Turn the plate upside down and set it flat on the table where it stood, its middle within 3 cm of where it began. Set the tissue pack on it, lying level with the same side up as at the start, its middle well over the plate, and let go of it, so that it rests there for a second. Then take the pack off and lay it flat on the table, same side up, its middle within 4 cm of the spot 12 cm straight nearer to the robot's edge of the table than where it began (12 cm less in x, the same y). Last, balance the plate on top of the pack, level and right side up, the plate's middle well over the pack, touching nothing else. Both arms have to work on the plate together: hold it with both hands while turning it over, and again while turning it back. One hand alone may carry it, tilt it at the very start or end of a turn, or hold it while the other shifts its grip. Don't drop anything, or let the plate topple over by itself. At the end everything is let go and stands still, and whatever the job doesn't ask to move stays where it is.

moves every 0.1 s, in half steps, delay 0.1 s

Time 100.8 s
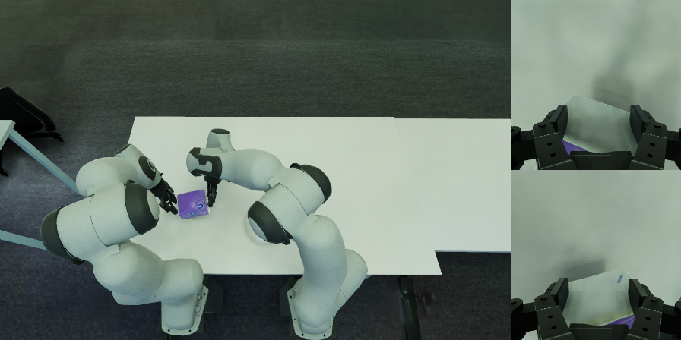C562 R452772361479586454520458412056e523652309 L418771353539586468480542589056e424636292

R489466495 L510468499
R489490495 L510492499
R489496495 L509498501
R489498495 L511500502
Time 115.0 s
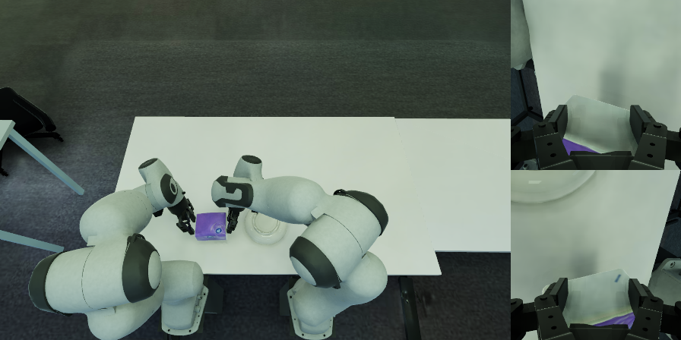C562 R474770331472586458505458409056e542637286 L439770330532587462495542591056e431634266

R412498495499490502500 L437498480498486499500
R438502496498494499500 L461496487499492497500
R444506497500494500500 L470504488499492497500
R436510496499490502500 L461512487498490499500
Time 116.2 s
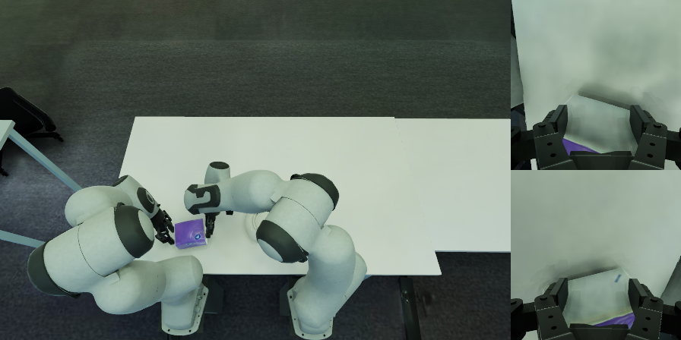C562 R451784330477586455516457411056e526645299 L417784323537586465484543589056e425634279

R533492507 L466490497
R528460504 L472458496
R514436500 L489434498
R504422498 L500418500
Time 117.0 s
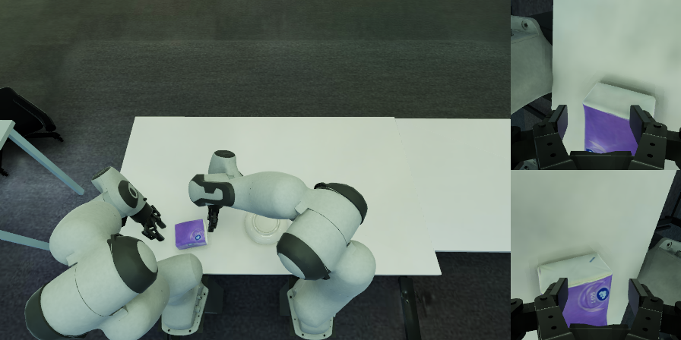C562 R457765331477586455516458411056e536639290 L411765322538586466484543589056e430635262

hold
hold
hold
hold
R508500503500500500460 L508498503500500500460
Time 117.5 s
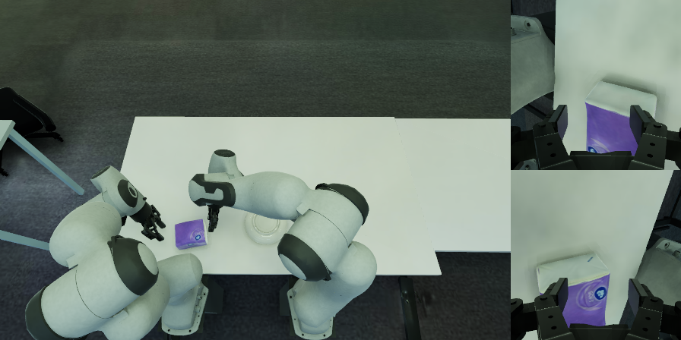C562 R457765331477586455516458411054e537639289 L411765322537586465484543589055e431635261

R518502502497502501460 L517498504500502500460
R543500504496504499460 L540498512496504499460
R562498504494504501460 L557500515493504500460
R571496505494506501466 L567500522493506500464
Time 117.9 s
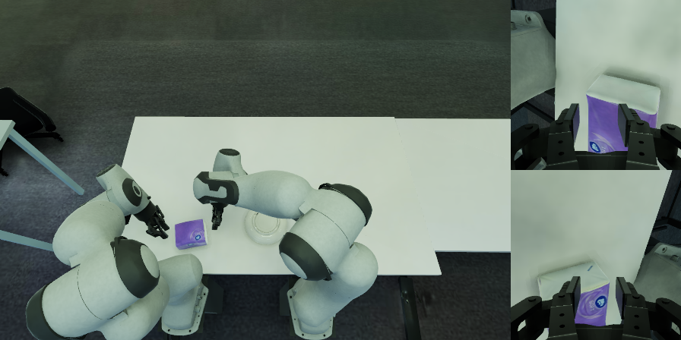C562 R464765332477585453514455412024e539638289 L418765324536585462486545588027e431635262

R572500504493506500476 L565500521494506498473
R565502502493504500486 L559500519494506498482
R566502505493504500500 L559500519493506500491
R568500506494504498500 L562500522493504500500
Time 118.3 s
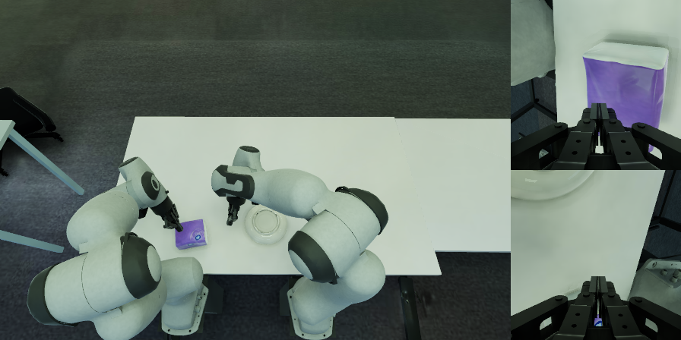C562 R479765333475582449510450414001e544637287 L431765327534583456491549586001e431634266

R572500504494504498500 L568500520493506500500
R572500504493506500500 L566502519493506500500
R569502504494506501499 L563502520493506500499
R571502505494504501499 L563502520493506500499
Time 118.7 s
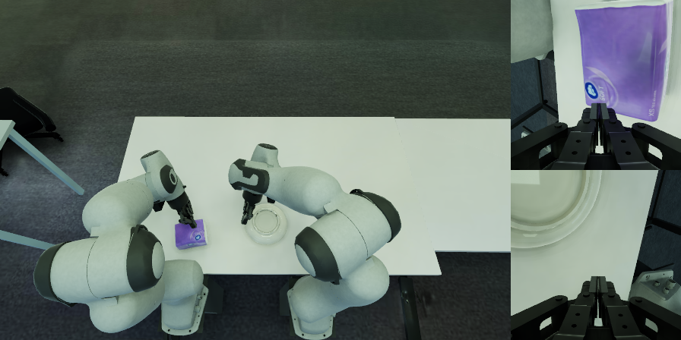C562 R494766334473580447505446416001e548636286 L444765331531581450495554584001e432634273

R569502504494504498499 L565504521493504500499
R569504504493506500499 L566504519493504500499
R569504504493504500499 L563504520493506500499
R569506504493504500499 L563504520493506500499
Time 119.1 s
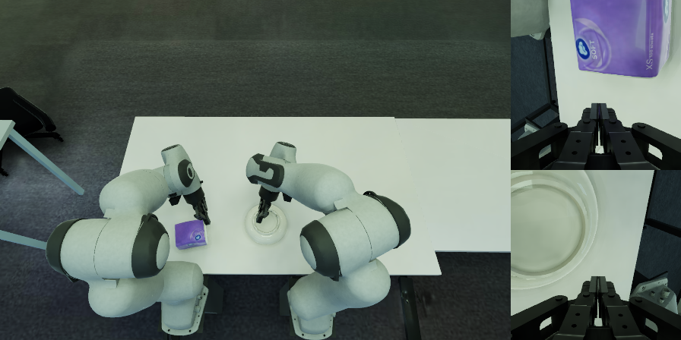C562 R509766335471577443502441419001e551636286 L457766334528578445498558581001e433635282

R568506506494504498499 L567506522491506499499
R568508506494506498499 L566508519491506499499
R571510505493504500499 L563508520493506500499
R565510507494504501499 L560506518494504498499
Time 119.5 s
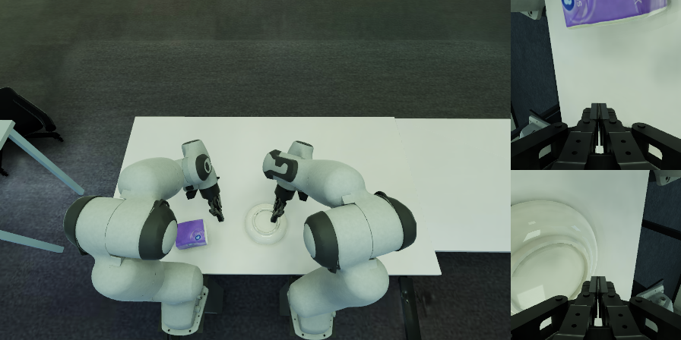C562 R523768336470575441498438422001e553636289 L471768338525575439502562578001e436636292

R555510507494504501499 L554506516494504498499
R536504504 L536506511
R528504501496502499499 L530506510497502501499
R525506502 L526504507497502501499
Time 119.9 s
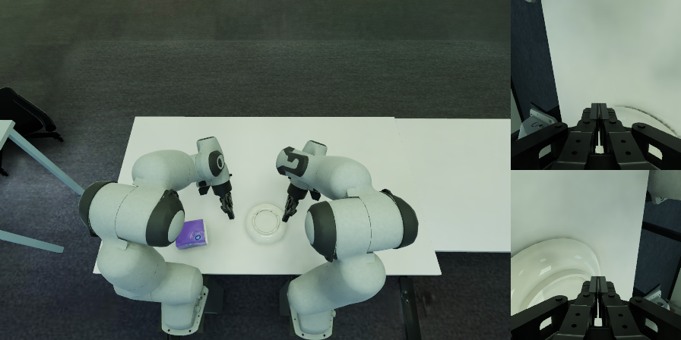C562 R532769337468573439496435424001e555637292 L479770340524573436504565576001e438639299

R527508503 L528504509
R521504504497500501499 L523504508497502501499
R516502501 L516502505
R513504502 L514502504497500501499
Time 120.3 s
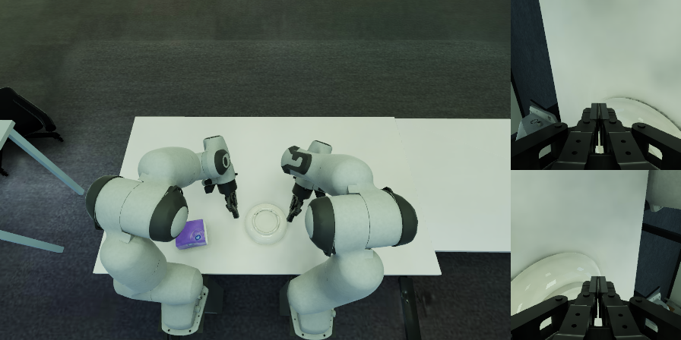C562 R537770338468572438495433426001e555638294 L483770341523572435505566575001e439640303

R513504502500502500499 L514504504
R513504502 L516504505498502499499
R515504503 L517502504
R509504501 L512500503
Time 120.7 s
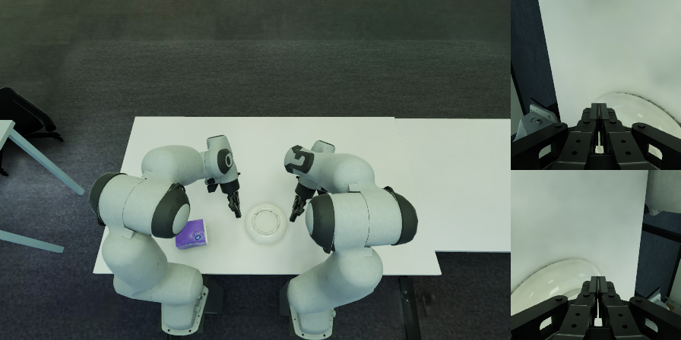C562 R540771338468572438494433426001e555638295 L486771342522572434506567574001e440641304

L506500502
hold
hold
hold
hold
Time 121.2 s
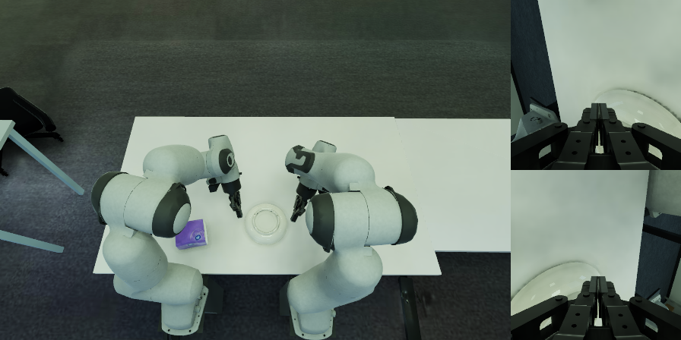C562 R540771338468572438494433426001e555638295 L486771342522572434506567574001e440641305

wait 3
R500506500499498497499 L499506502499502502499
R500512500499496494499 L499512502499504504499
R502530501498490489499 L497530501501512513499
R502540504498486482499 L496540502502516518499
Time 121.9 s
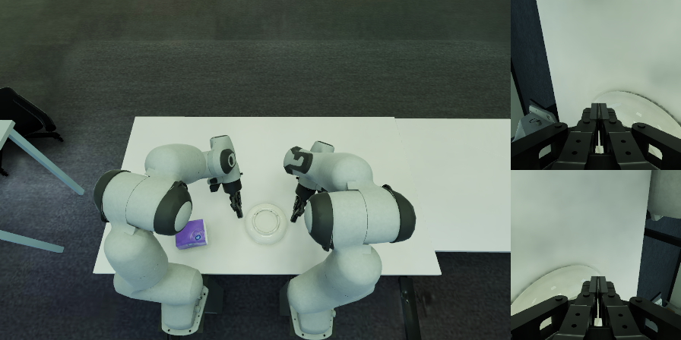C562 R540774338473573437494433426001e554639298 L486774342517572433506567574001e442643308

R501548503498484482499 L501548503501516520499
R498544503498486484499 L502546504500514514499
R501536503499490487499 L499538504501512513499
R502524504499494490499 L499524502502508508499
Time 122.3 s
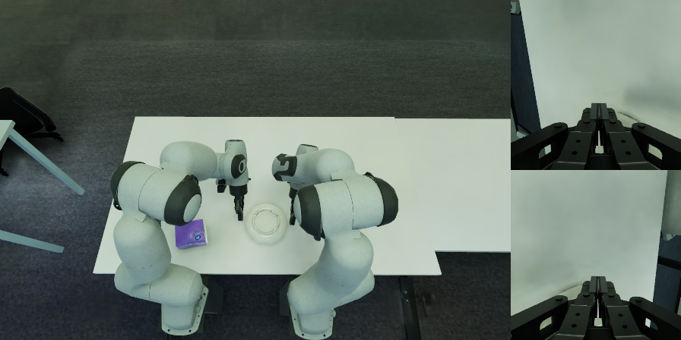C562 R540784338488574434494433426001e550642305 L486784342501574433506567574001e445647315

R499518502500496493499 L499516502501506506499
R501516503501496496499 L499516502499504504499
R499516502501496496499 L501518503501504506499
R498514503499496494499 L502516501501504506499
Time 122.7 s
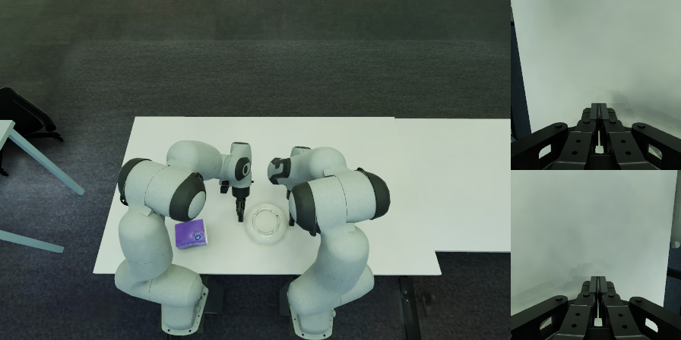C562 R540788338493574434494433426001e547644308 L487787342496574433506567574001e447649318

R499506502 L499506502
R499506502 L499506502e516502498
R499506502 L499506502e516504498
R499508502 L504508498
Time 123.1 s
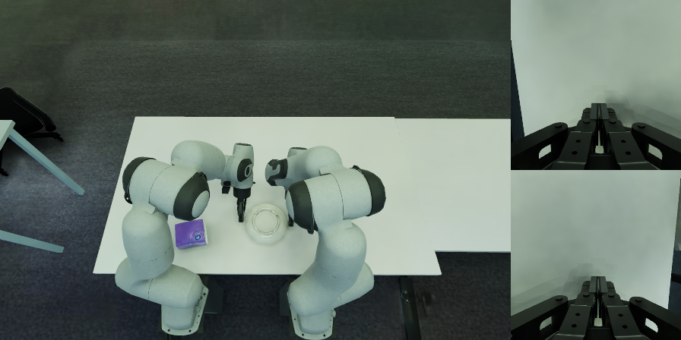C562 R540789338495574433494433426001e546645310 L487789342494574433505567574001e449650319

R499508502 L503506499
R499506502 L498506503
R499506502 L499506502
R499504502 L499504502
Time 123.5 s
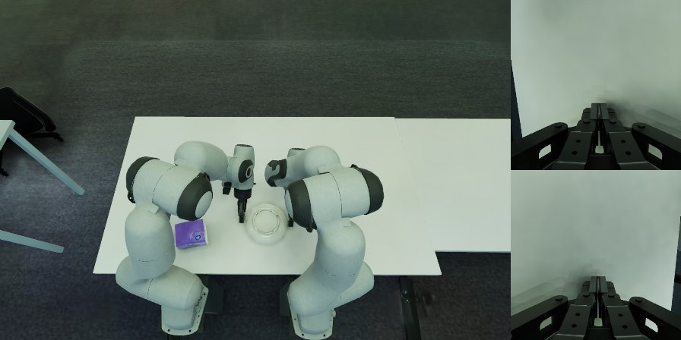C562 R540790338495574433494433426001e546646310 L487790342494574433505567574001e451651319

R499504502
R499504502
R499504502
R499504502
R499504502
R499504502
R499504502
R499504502
R499504502
R499504502
R499504502
R499504502
R496502502 L502502501
R494500501 L504500501
R493498503 L507498500
R492498502 L510498499
R492498502 L510498499
R496498499 L507498497
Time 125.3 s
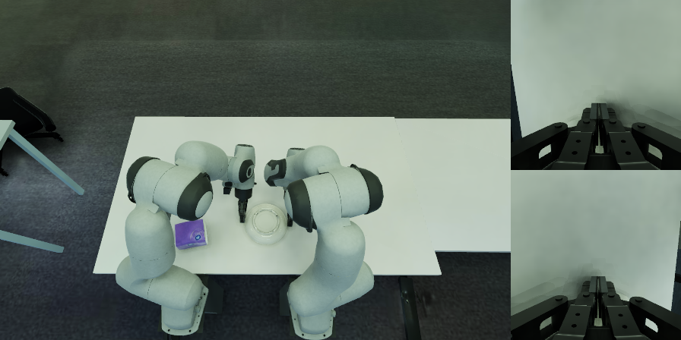C562 R539790339495574433494433426001e546646311 L488790343494574433506567574001e451651319

R494496501 L508496498
R492496502 L509496497
R492492502 L509492497e514496490
R492488502 L509488497e513496487
R493478500 L511478498
R491468499 L511468498
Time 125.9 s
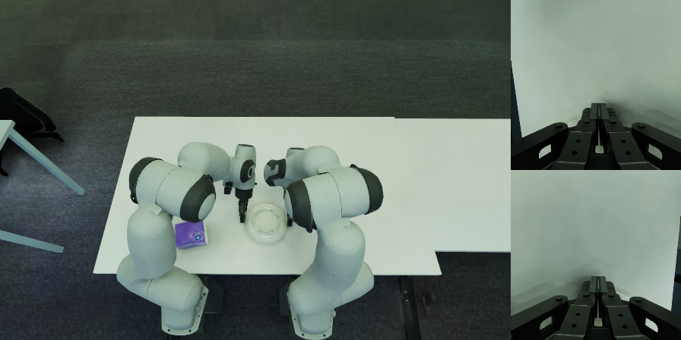C562 R539788339495574433494433426001e546645309 L488788343493574433506567574001e452650317

R491456499 L510456499
R491450499 L510448495
R491452499 L510450495
R491458499 L510458495
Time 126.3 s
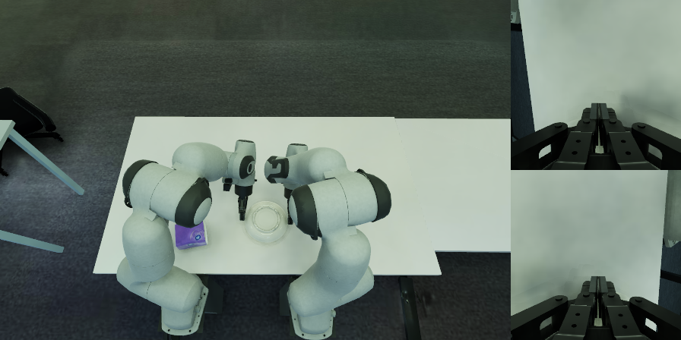C562 R538781339495574433494433426001e548642304 L488780343494574433506567574001e450647314

R492478497 L512478496
R492490497 L512490496
R491496499 L512496496
R492496502 L512494496
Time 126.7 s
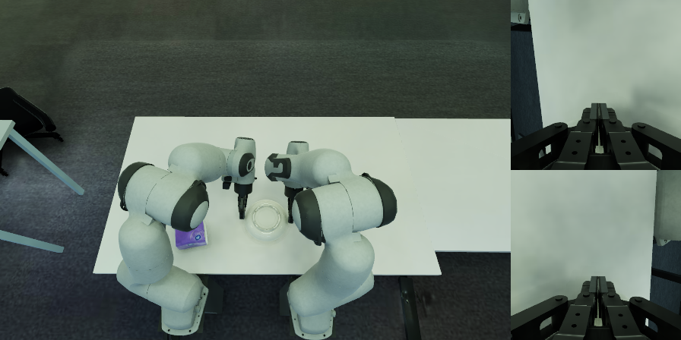C562 R538778339495574433494433426001e549641301 L488778343494574433505567574001e449646311

R492496502 L511494498
R492496502 L511494498
R492496502 L511494498
R492496502 L511494498
R492496502 L511494498
R492496502 L511494498
R492496502 L511494498
R492496502 L511494498
R492496502 L511494498
R488490500 L508488495
R486484500501502503499 L505482496499498497499
R473470497501504506499 L494468491500494493499
R464458496501506510499 L483458489499490490499
R445454493501506513499 L463454480499484487499
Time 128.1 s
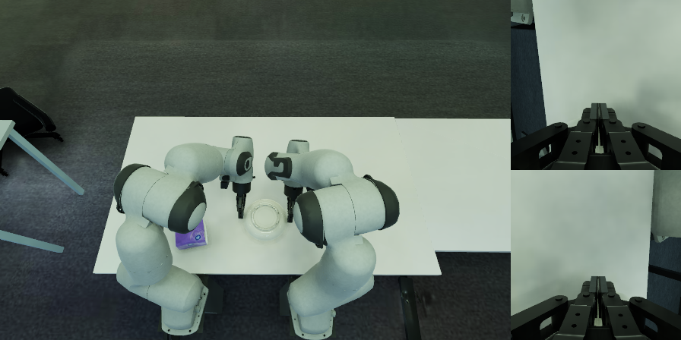C562 R536774338492574434494433426001e550640299 L485774342498574433505567574001e446643307

R432454491500508514499 L450454477498482484499
R424468489500508514499 L444466476499480483499
R426476490499508516499 L446476477499480483499
R429482492500508514499 L449482476498482484499
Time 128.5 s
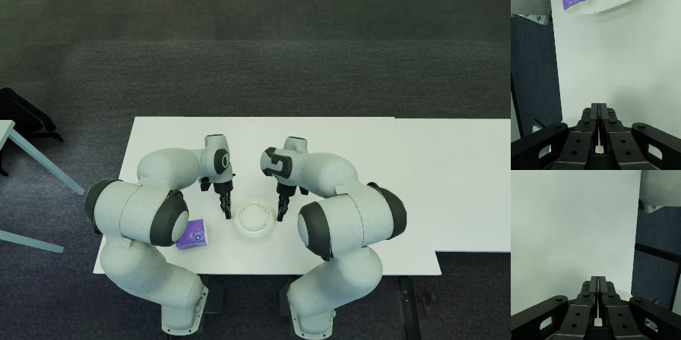C562 R523768337481573435498433426001e551638293 L471767339515573434501567574001e439638298

R456486495501504510499 L475488486499490490499
R451490494501504510499 L474490485501490491499
R442496491500506512499 L462492482500486488499
R420496491499508516499 L440494475499480483499
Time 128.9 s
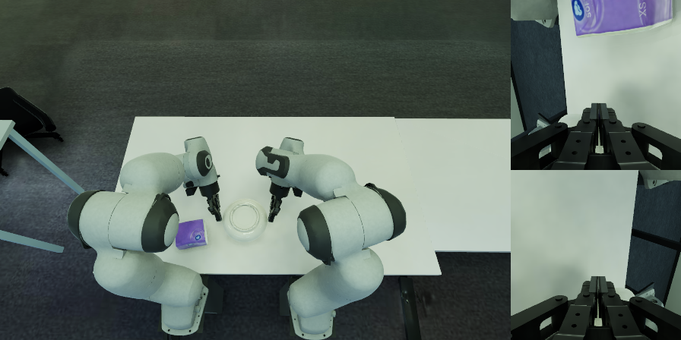C562 R513766336473572435500433426001e550637293 L462767336526572435499567574001e434636293

R442496493501504510499 L463494483502486487499
R450496496500506512499 L471496486500488488499
R441498495498506513499 L463498483500486488499
R418498490499508516499 L440498478499480483499
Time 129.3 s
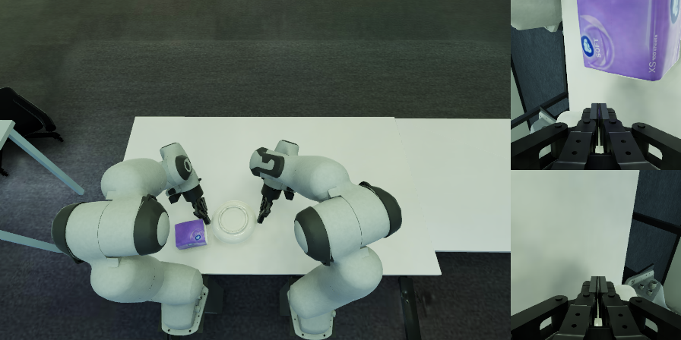C562 R502766335465569436503433426001e548638293 L451767333539569439496567574001e430635289

R441500492499504509499 L463494480500488488499
R448498495500506512499 L469494485499490490499
R440496497498506513499 L463496483500486488499
R417498491499506516499 L440498475500480481499
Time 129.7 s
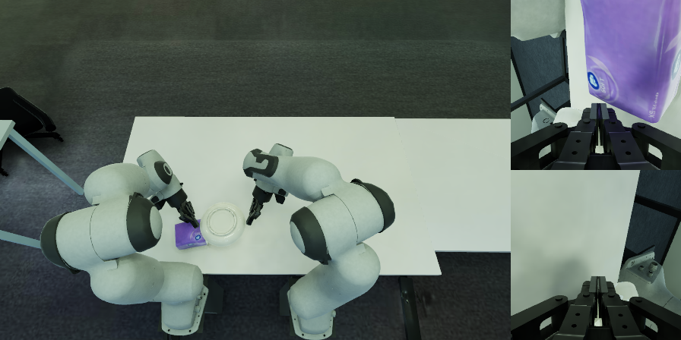C562 R491767333458566438505433426001e546639295 L440767330551566445493567574001e426635287

R439498491499504509499 L462498482500488488499
R447498497498506511499 L470496488499490490499
R440496497498506513499 L463496488500486488499
R417498491498506518499 L440498478500480481499
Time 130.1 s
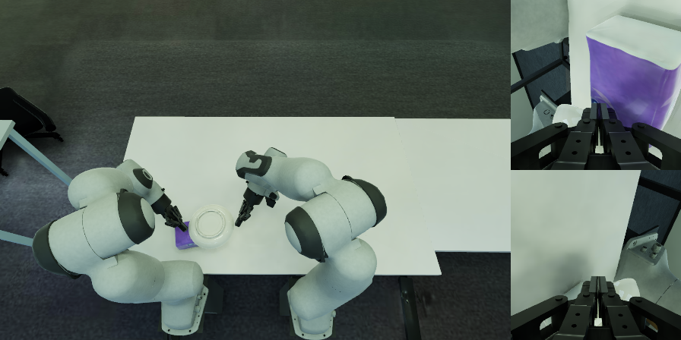C562 R480768332450562439508433426001e543640297 L429768327561562452490567574001e423636288

R443498492499504509499 L466496483502490487499
R457496496497504508499 L481496492499494490499
R458492499498504511499 L482496495499492490499
R445494493498504511499 L468496486500486488499
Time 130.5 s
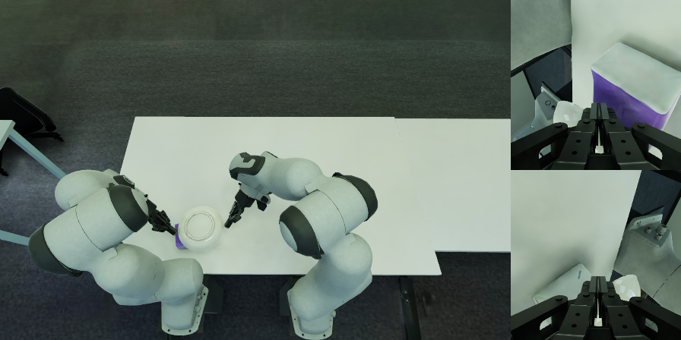C562 R470769331445558440511433426001e540641299 L419769324569558458488567573001e419637291

R457496493498502506499 L479494489501490491499
R469494496498502506499 L491494496500496493499
R472492499498504506499 L495494497500496493499
R471494498498502506499 L492496495500494493499
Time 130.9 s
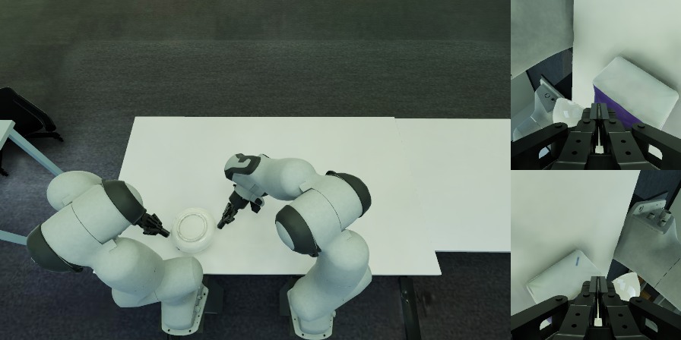C562 R464769330442555440511433427001e538642300 L413769322574556462487567573001e416638293

R473494497499500504499 L496494495502496494499
R475494498499502504499 L497492498500496493499
R481494497 L501494498499498494499
R481494497499502504499 L501494498502498494499
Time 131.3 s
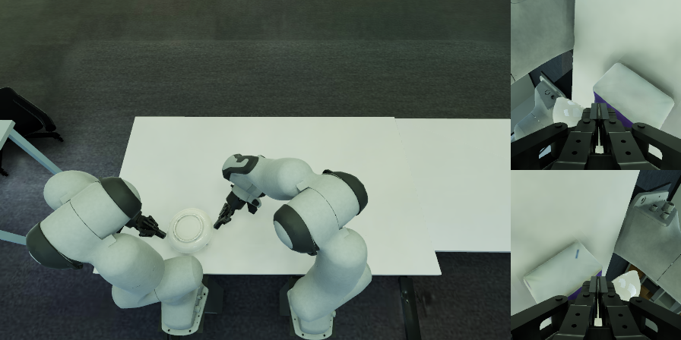C562 R461769330440554441512433427001e537643301 L410769321576554464486567573001e415639295

R479494496 L501494498502496494499
R481494497 L501494498499496494499
R485494497 L507494500
R490492501 L512494503
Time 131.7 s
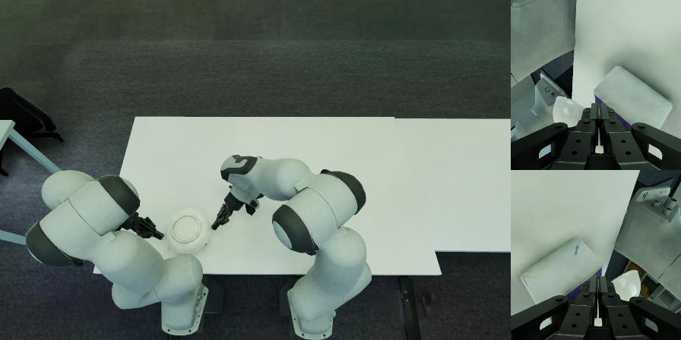C562 R460770330440554441512433427001e536643302 L409769320577553466486567573001e414639296

R491492499 L513492502
R491492499 L513492502
R492494497 L513492502
R492494497 L513492502
R492494497 L513492502
R492494497 L513492502
R492494497 L513492502
R492494497 L513492502
R492494497 L513492502
R492494497 L513492502
R492494497 L513492502
R495498497 L514498500
R495504497 L516504501
R497520498 L519520500
R497532498 L518532502
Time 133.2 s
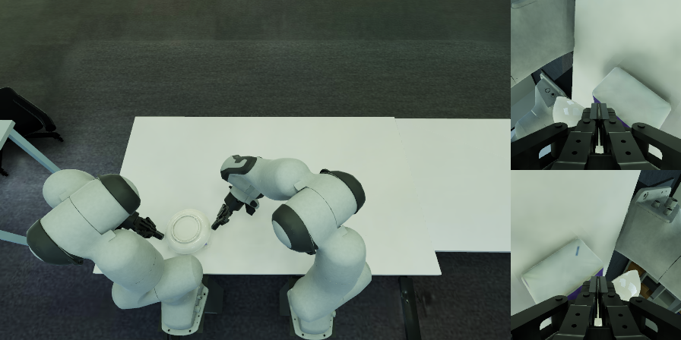C562 R460771330440554441512433427001e535644303 L409771320577553466486567572001e413640299

R496538499 L516538501
R493534500 L515534503
R492518502 L513516506
R491510499 L513508506
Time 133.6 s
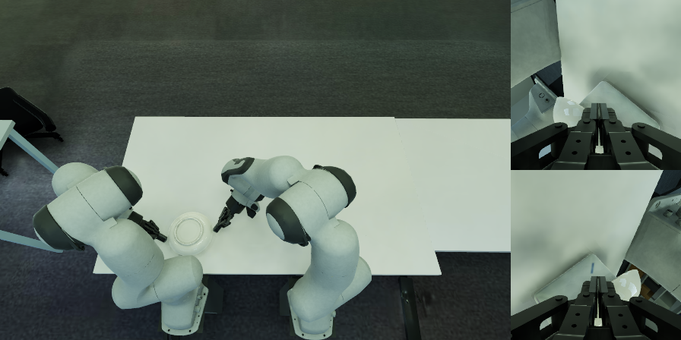C562 R460780330440554441512433427001e533647308 L409779320577553465486568572001e412643305

R491508499 L512508503
R496512499 L509512501
R500512500 L506510502
R506504502 L499502502
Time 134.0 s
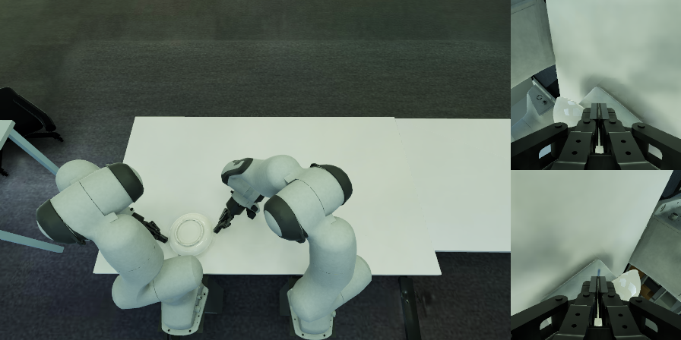C562 R460782330439553441512433427001e532649310 L409782320578553465486568572001e411645309

R512502503 L494500501
R517502504 L488498500
R518502502 L491498499
R516500501 L492496497
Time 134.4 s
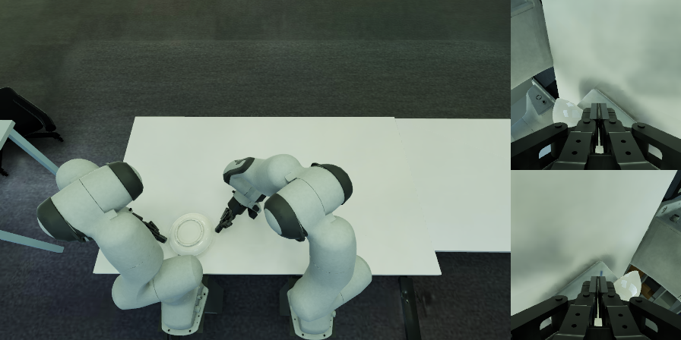C562 R462782330439553441512433427001e533649310 L407783320578553466486568572001e410646310

R516500501 L491498496
R513500499 L492496497
R508498498 L498496499
R506498499 L503496499
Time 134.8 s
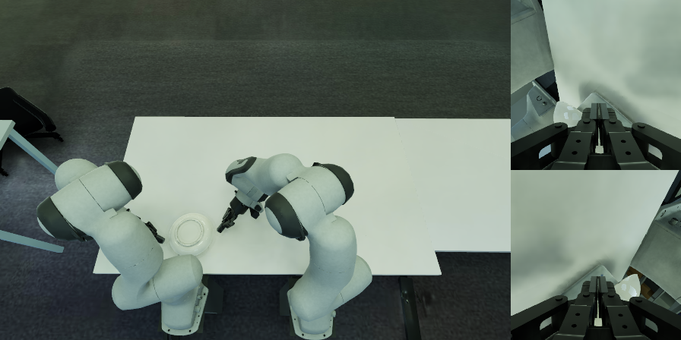C562 R464783330439553441512433427001e533649310 L406783320578553466486568572001e409646310

R504498501 L503496499
R506498499 L503496499
R506498499 L503496499
R506498499 L503496499
R506498499
R506498499
hold
